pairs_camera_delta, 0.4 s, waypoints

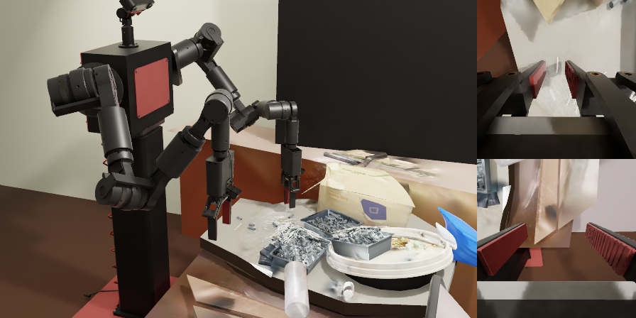R -50 193 1495, -2 93 36, -35 33 -88, 86. L 192 162 2112, 1 94 35, 38 32 -87, 32. Camera 912, 0 -94 -34

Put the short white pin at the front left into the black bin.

R: position x=+0 y=+0 z=+0 | L: position x=+1 y=+3 z=+0 rotation rx=+0.0 ry=+0.4 rz=+0.1 grip=-12
